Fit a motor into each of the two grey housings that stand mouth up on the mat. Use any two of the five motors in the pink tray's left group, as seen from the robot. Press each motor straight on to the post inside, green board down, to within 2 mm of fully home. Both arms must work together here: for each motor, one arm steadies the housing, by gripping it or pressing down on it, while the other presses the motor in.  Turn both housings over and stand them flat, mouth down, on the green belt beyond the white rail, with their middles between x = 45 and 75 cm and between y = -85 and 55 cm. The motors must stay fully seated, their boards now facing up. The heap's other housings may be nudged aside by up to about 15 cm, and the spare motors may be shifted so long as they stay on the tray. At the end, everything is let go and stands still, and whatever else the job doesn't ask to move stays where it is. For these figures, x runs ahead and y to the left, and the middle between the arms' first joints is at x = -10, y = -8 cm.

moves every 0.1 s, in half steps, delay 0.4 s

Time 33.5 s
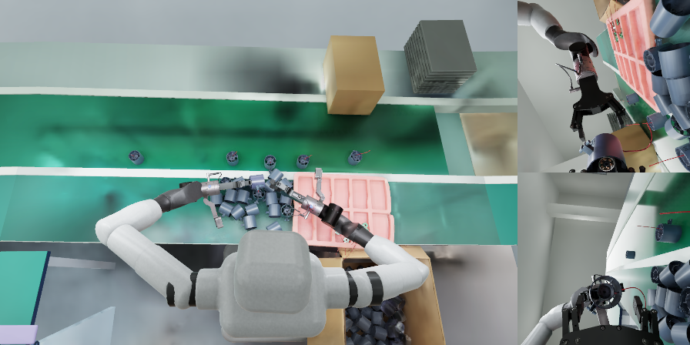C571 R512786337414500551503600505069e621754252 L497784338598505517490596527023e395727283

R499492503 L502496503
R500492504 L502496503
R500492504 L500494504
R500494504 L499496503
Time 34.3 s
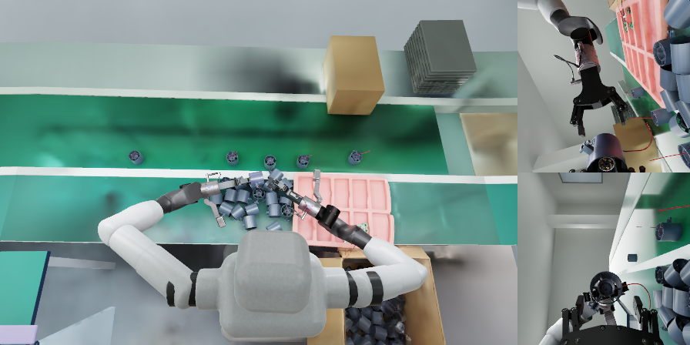C571 R511784338416500554500600499069e620755251 L497783340598500521495597525023e395728283

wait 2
R487498509
R478498517
R478498517
R485502510
R487502509
R487504509
R488502508
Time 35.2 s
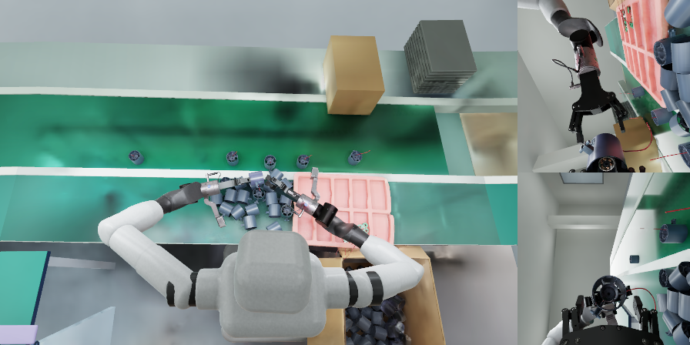C571 R507783341416500554499600500069e618757253 L497783340598500521495597525023e395728283

R488504508
R490504507
R491504504
R493504504
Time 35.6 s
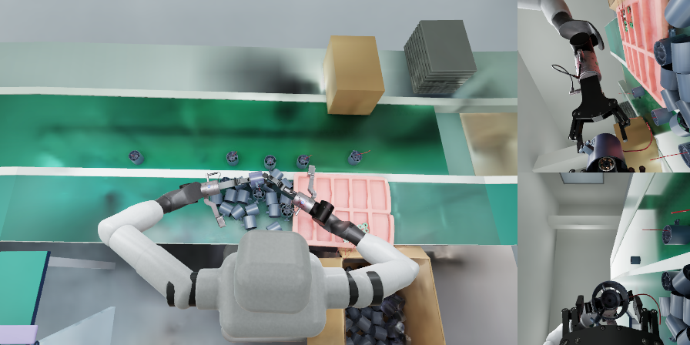C571 R504783342416500554499600500069e616759254 L497783341598500521495597525023e395728283

R497504502
hold
R499504498502498499460
R499504498502498499460
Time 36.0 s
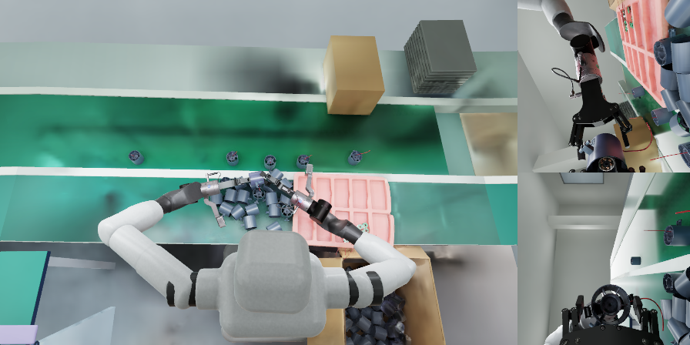C571 R503783344416500554499600500069e614760255 L497783341598500521495597525023e395728283

R500502500500500500460
R500500500500500500460
R499500498500500500460
R499500498500500500460
